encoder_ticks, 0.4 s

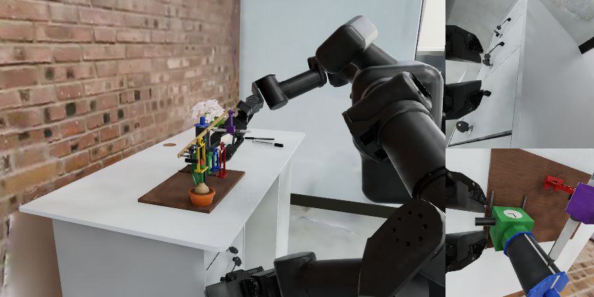R joints 65 -111 -52 -107 -35 2 29, 524 -201 45, 40 59 -70, 87 0 50, 31. L joints 35 63 -8 -118 125 10 11, 305 213 -181, 53 -53 -67, 47 -47 74, 30. Camera 55 958 423, 34 -90 -27, -94 -35 0
2789,786,1455,834,1648,2067,2378,31,2451,2763,1951,705,3470,2156,2177,30

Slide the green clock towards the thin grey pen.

2756,834,1454,807,1660,2073,2417,32,2451,2763,1951,705,3470,2156,2177,31
